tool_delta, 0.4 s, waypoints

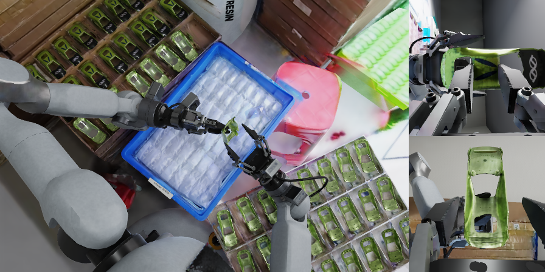R 81 867 214, -62 -55 57, 67 1 74, 68. L 55 867 231, 94 -19 -27, -16 -98 14, 27. Camera 1244, 0 97 24, 100 0 0

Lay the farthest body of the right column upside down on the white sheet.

R502496518501500500467 L500500500501500500490
